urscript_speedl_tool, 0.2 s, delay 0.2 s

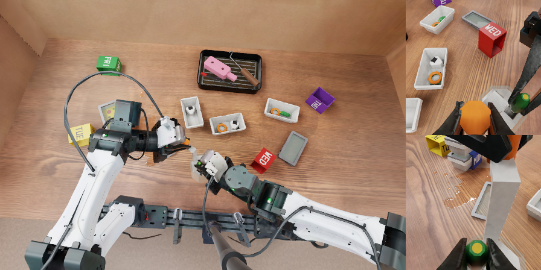R 3 689 171, -73 44 53, 59 0 81, 16. L -42 637 223, 85 50 13, 15 -1 -99, 20. Camera 858, 1 93 37, 100 -1 0

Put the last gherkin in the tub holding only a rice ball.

speedl(in_tool([0.037, 0.056, -0.131, -0.18, -0.30, 0.22]), a=5) # right
rq_move(220) # right
speedl(in_tool([0.000, 0.000, 0.000, 0.00, 0.00, 0.00]), a=5) # left
rq_move(255) # left
